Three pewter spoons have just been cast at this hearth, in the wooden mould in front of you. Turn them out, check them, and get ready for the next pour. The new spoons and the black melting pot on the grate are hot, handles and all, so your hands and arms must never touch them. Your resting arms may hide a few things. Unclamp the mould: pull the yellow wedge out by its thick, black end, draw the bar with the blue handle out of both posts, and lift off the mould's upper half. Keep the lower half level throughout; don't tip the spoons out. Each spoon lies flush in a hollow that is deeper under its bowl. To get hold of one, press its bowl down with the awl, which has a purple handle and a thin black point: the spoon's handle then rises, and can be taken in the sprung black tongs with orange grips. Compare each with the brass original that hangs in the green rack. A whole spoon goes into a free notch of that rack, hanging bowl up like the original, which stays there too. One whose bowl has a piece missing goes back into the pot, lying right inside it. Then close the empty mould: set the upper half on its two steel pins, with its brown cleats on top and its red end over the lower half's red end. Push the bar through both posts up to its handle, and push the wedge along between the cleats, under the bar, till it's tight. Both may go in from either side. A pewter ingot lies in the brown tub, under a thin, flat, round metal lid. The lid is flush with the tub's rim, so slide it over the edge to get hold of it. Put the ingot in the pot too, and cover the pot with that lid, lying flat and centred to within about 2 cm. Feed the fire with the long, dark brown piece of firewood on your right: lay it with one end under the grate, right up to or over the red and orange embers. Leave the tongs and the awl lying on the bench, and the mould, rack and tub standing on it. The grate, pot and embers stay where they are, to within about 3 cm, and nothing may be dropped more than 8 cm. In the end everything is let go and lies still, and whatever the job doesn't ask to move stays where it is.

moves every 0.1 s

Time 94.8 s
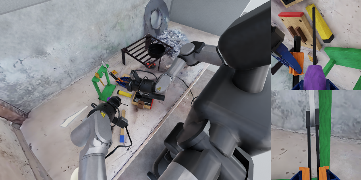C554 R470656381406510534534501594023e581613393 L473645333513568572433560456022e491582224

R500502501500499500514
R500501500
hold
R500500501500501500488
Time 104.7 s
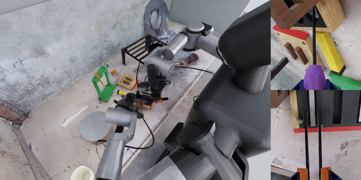C554 R535665345510599498533499595026e572584393 L489663350503568573440560447022e486602233

hold
R500501500499499500490
hold
R499500500500500500477
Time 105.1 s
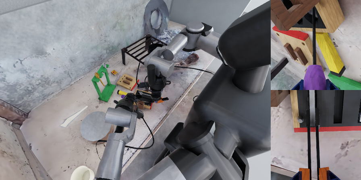C554 R536665345510599497532500595023e572585393 L489663350503568574440560447022e486602233

R499499500500500500478
R499499500500500500479 L498495499
R500499500500500500479 L496490498
L493486499
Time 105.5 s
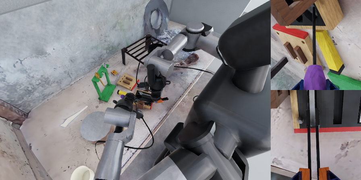C554 R535665345510599497532500595023e572585393 L488662349504568573440560447022e486600233

L494484500
R500495500 L494485498
R500491500 L494486496500502501490
R499489500 L495487494500504501490
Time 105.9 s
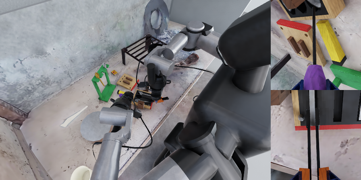C554 R536663345511599497532500595023e572584393 L486656347505568573439560449022e486595232

R499489500 L494487493501505500490
R499488501 L494488492501506500490
R500487501 L494488491500506500490
R500486501e501485500 L495489491500506500490
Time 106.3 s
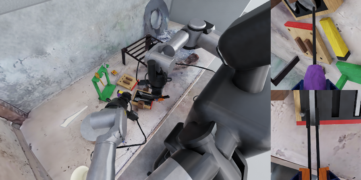C554 R536659345511599497532500595023e572582393 L485652344512568573434560455022e487590230

R500486500e501484500 L495490490500506500490
R499486502 L495491490500505500490
R500486501 L496491490500505500490
R500486500 L496491490500506500490
